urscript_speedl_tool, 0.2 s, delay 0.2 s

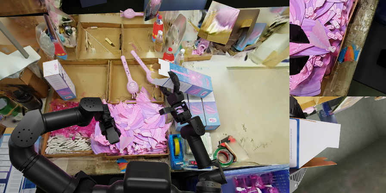R 118 973 602, -39 -21 90, 47 -88 -1, 86. L -163 1116 283, 10 99 -11, -93 6 -37, 27. Camera 1282, 0 90 43, 100 -1 0

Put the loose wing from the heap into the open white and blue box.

speedl(in_tool([0.000, 0.000, 0.000, 0.00, 0.00, 0.00]), a=5) # right
rq_move(90) # right
speedl(in_tool([0.090, -0.028, 0.083, -0.21, -0.16, 1.21]), a=5) # left
rq_move(193) # left
